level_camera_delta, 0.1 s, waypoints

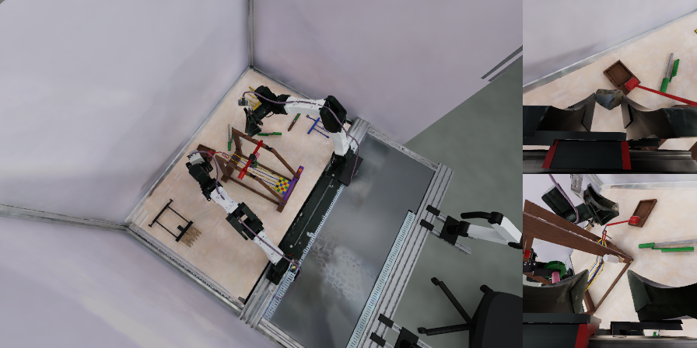R -63 1124 543, -77 34 -54, -18 69 70, 79. L -312 1216 417, -39 41 82, 89 -4 45, 49. Camera 1298, 1 96 28, 100 -1 0

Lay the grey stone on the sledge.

R500500499500500500501 L492490549502522505457
